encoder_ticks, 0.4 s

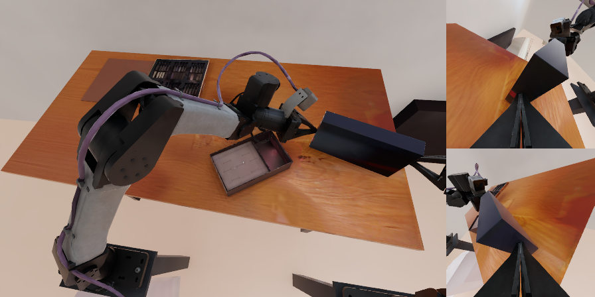R joints -41 104 53 -45 -66 -65, 302 -368 103, 56 72 -40, 53 -69 -50, 0. L joints -39 137 87 23 46 -6, 380 -154 86, 3 -95 -32, -89 -16 42, 0. Camera 58 2 543, 46 13 -88, 14 -99 -7
1581,3233,2646,1532,1297,1313,0,1602,3607,3040,2305,2571,1982,0

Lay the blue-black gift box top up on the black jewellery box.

1596,3225,2653,1470,1257,1311,0,1586,3585,3052,2299,2603,1979,0
